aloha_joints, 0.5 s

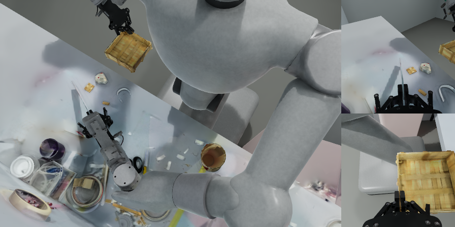R joints -86 23 42 -108 2 -52 76, -75 -313 63, 3 70 -71, 100 -4 0, 2. L joints -67 0 120 -63 -67 -23 -38, 248 -239 101, -41 -86 -31, -90 44 -1, 2. Camera 356 102 952, -26 -15 -95, -50 86 0
[-1.176, -0.001, 2.101, -1.100, -1.172, -0.408, -0.655, 0.03, -1.499, 0.401, 0.730, -1.879, 0.033, -0.910, 1.327, 0.03]

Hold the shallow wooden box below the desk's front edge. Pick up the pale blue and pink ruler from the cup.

[-1.222, 0.003, 2.098, -1.155, -1.083, -0.229, -0.609, 0.00, -1.499, 0.401, 0.730, -1.879, 0.033, -0.910, 1.327, 0.00]
